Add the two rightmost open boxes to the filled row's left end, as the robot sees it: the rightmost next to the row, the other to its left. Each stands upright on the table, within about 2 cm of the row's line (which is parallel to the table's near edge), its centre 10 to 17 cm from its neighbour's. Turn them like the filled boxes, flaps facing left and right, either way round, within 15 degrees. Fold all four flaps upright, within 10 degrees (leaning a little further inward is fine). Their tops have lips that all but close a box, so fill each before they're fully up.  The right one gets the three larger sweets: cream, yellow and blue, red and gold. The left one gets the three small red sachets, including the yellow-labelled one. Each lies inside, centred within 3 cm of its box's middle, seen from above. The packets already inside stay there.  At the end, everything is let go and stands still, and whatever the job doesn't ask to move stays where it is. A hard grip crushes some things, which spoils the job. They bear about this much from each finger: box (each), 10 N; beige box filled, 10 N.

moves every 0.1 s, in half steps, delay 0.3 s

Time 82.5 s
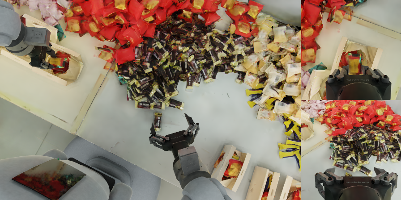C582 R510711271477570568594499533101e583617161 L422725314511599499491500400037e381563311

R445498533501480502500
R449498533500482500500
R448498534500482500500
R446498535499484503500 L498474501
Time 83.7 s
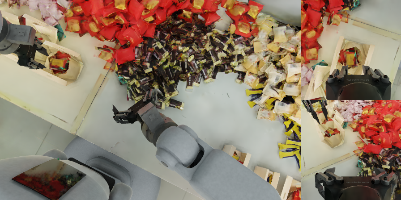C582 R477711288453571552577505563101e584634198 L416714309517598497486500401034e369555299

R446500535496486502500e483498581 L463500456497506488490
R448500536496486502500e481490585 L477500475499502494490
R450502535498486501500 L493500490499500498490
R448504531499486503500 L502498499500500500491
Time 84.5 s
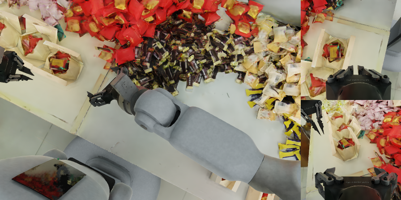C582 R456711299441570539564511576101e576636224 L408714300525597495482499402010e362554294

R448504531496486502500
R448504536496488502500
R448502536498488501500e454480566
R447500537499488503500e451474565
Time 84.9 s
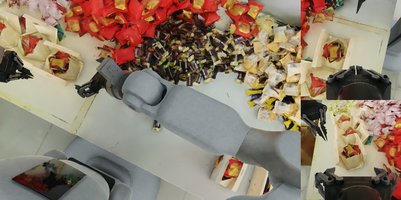C582 R444711306436570531555514582101e568632240 L408714300525597495482500402005e362554294

R448504536498486501500
R471506523498492501500
R475504523500494500500
R472504520498492501500
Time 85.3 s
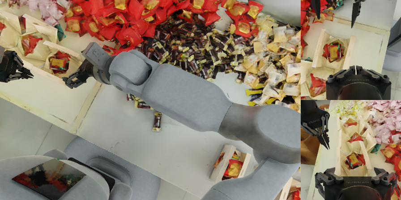C582 R434711311432569524547516587101e560630250 L408714300525597495482500402005e362554294

R466502521498492501500
R482502518
R485500514500496500500e483486519
R484500512e481484520
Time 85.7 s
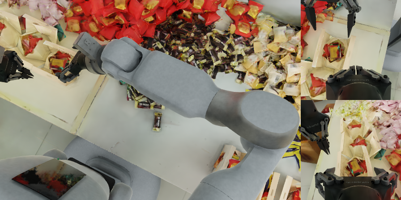C582 R429712314431569519543518589101e555630255 L408714300525597495482500402005e362554294

R485500514501496502500
R488504508
R491504509500498500500
R487502506
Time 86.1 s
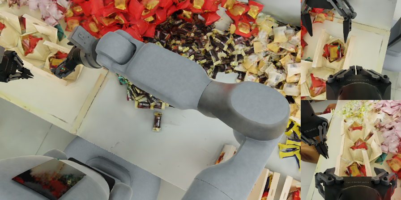C582 R426711316429569517540519590101e551628259 L408714300525597495482500402005e362554294

R487502506500496500500
R487502506
R493502508
R497502504
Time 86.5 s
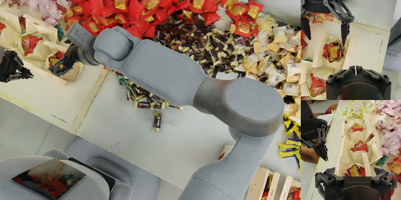C582 R423711317429569516538519590101e549628260 L408714300525597495482499402005e362554294

hold
hold
hold
R498514501 L500516500
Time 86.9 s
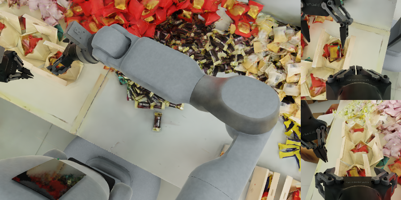C582 R423711318429569516538519590101e548629261 L408714300525597495482499402005e361555295

R498526501 L500534500
R498534496497498499500 L497544499
R496534497 L498544501
R498532501 L498542501501498502500
R497532499e493532495 L497542504
R497520493e498528492 L502520513
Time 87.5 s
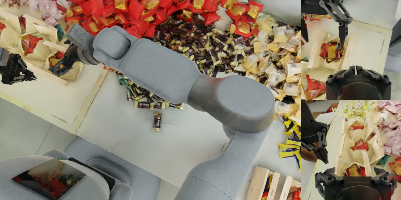C582 R423717318429569515537519591101e546632261 L409723299526597495482499402005e359562299

R492504488 L505498524e492506497
R495496489 L510488531e495496494
R494498487 L511488532
R496498487 L510488531
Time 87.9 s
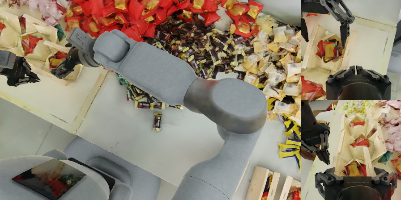C582 R422721317429569515537519591101e546635260 L409726301525597494483499401005e358567302

R496498487 L508486531
R497510493508498498500 L501484520
R498524496515498495500 L491484509
R500526496513500494495e501526488 L484482499
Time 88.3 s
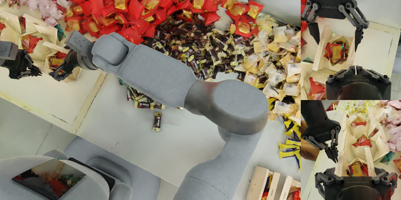C582 R421720315429569515537519591101e546635260 L411724306525597494483499401005e358566301

R498520496509500496495e501528488 L482480495
R499512503508502498495 L478476495
R501510506506500499495 L478478495
R501506502504500498495 L485484496
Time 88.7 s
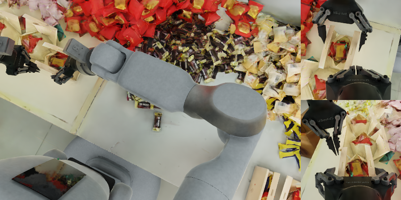C582 R421725315432570521537508592098e546638259 L409720306525597495484499401005e358562298

R504508503504500498495 L488486497
R501508502504500498495 L488486497
R501510502504500498495 L488488499
R499508503504500498495e500518491 L492492497
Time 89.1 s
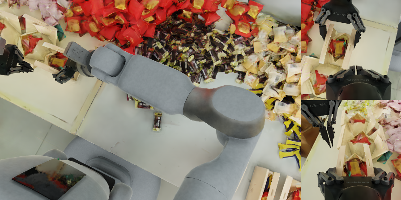C582 R422726316433570524537505593093e546640258 L406717306525597495484499401005e358558295

R499506503504500498495e500520491 L492492497
R500506504502502499495 L490490498
R503506507504502498495 L488490499
R503506505502500499495 L493494499
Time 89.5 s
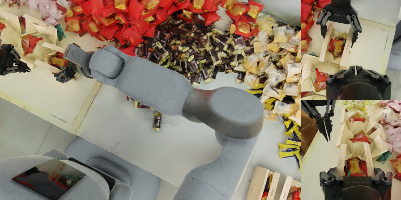C582 R422727316433570525537502593087e546641257 L405716305525597495484499401005e359556293

R500504500500500500495 L496498500
R502504499500500500495
R499502498500500500495
R499502498500500500495
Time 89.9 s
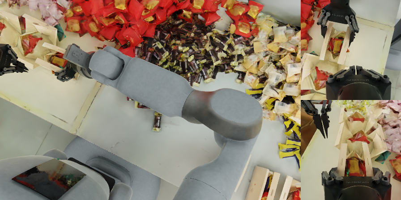C582 R422728317434570526537500593080e546642257 L404714305525597495483499401005e359554292

R499502498500500500495e501512493
R499502498500500500495e503514492
R500500500500502500495
R501498502500500500495
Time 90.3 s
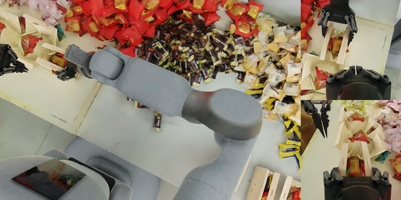C582 R422729317434570526537500593074e546643257 L404714305525597495483499401005e359554292

R501498502500500500495
R501500502500500500495
R502500504500502500495
R501502502500500500495
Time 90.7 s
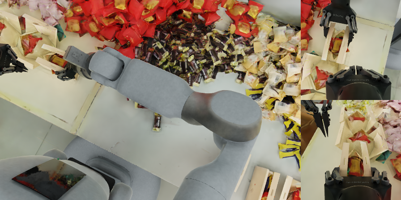C582 R422729317434570526537500593069e546644256 L403714305525597495483499401005e359554292

R500502500500500500495
R500502500500500500495
R500502500500500500508
hold
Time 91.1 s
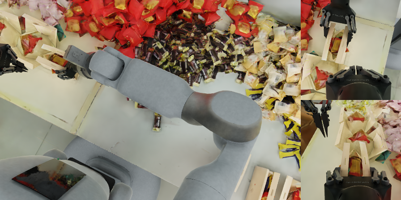C582 R422728317434570527537500593066e546644256 L403714305525597495483499401005e359554292

hold
hold
hold
hold
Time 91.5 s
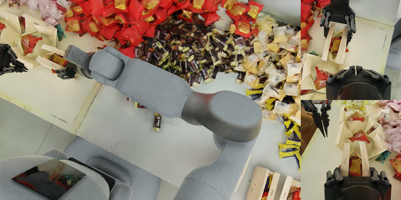C582 R422728317434570527537500593065e546644256 L403714305525597495483499401005e359553292

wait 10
R507480492 L490486503500500500540
R514456487 L480474505500500500540
R525440477 L475470508502500499540
R528434471 L474470506502500499540
R537456462501502502500 L484482503500500500540
R540468463 L496496502500500500540
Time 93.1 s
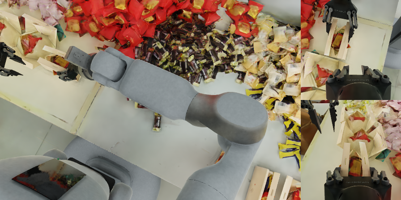C582 R425723315434571526538500593066e551642253 L400710306525597495483500402045e360550289

R544482463501504502500 L501502502500500500529
R547488464 L501500502500500500517
R545492461501502502500 L501500502500500500506
R546492462501502502500e543472464
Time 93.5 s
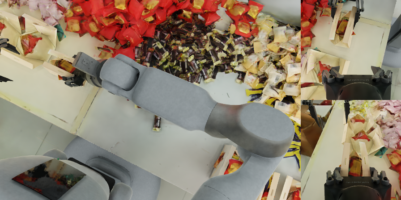C582 R434718308435570528540500592066e560638247 L398708306525597495482500402096e361547286

R547490464503504501500e540468463
R549492463
R545492461500502500500
R546492462500504500500
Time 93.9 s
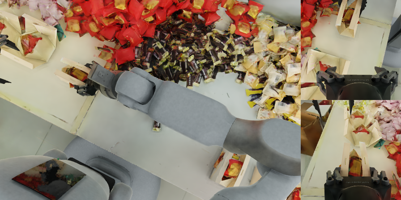C582 R445718300436570530542500591065e569634238 L398708306525597495482500402102e361548286

R545490465
R547490464501504502500
R547490464
R546492462501504502500
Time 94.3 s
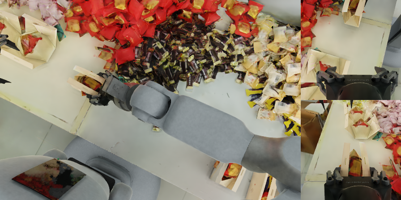C582 R454719294437571532544500590065e575631229 L398708306525597495482500402102e361548286

R545492465
R544492463501504502500
R545490465
R547490464500504500500
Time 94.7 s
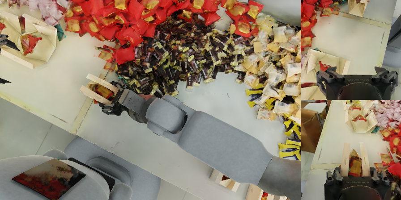C582 R464719286437570533547500588065e581627218 L398708306525597495482500402102e361548286

R548490466e517490425
R545490465501504502500e515492420
R545492469500506504500
R543492470501506502500
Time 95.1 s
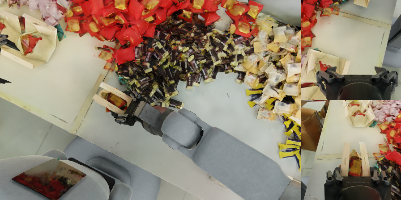C582 R475718279439571535549499587065e585624205 L398708306525597495482500402102e361548286

R545494469500520500500
R542490471501532502500
R540494463499536503500
R542494462499538503500
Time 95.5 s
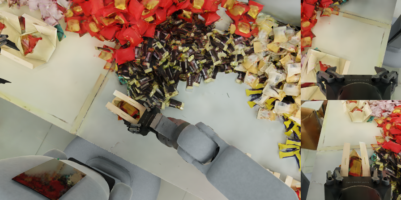C582 R487718273443571542559499581065e587621187 L398708306525597495482500402102e361548286

R544492466501540502500e486492405
R542492467502540504500e483490413
R543490469502538504500
R544492468501538502500
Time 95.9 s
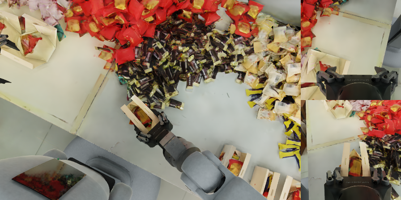C582 R496719267455571554577499564065e586619173 L398708306525597495482500402102e361548286

R544494466499540503500
R544496466499540503500
R544496468501540502500
R544496468501540502500
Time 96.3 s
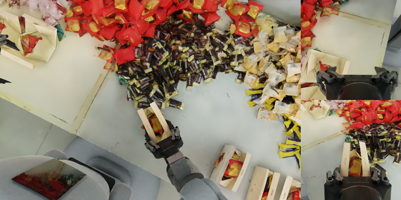C582 R507719261472570566592499540065e583616160 L398708306525597495482500402102e361548286

R544496466499538503500
R544496468499538503500
R545496469501540502500
R545496469501540502500
